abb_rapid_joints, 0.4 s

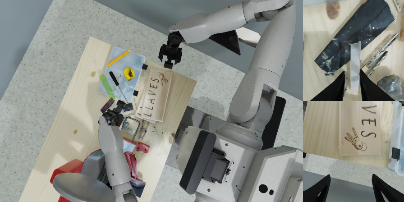R joints -31 -89 67 114 -14 -3 52, 342 -371 136, -7 42 -91, 99 16 0, 70. L joints 40 28 -70 -85 -24 45 76, 492 19 14, -13 -9 -99, -99 10 12, 26. Camera 318 -71 1494, 2 -5 -100, -93 -38 0
T_ROB_R: MoveAbsJ [-30.8,-89.3,67.4,114.2,-14.0,-2.7,51.7], vmax, fine, tool0;
T_ROB_R: g_MoveTo 70.0;
T_ROB_L: MoveAbsJ [39.5,27.8,-69.7,-84.8,-24.5,45.2,76.4], vmax, fine, tool0;
T_ROB_L: g_MoveTo 25.6;

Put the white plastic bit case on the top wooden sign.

T_ROB_R: g_MoveTo 70.2;
T_ROB_L: MoveAbsJ [39.9,28.0,-69.8,-85.6,-24.2,45.4,77.2], vmax, fine, tool0;
T_ROB_L: g_MoveTo 0.0;
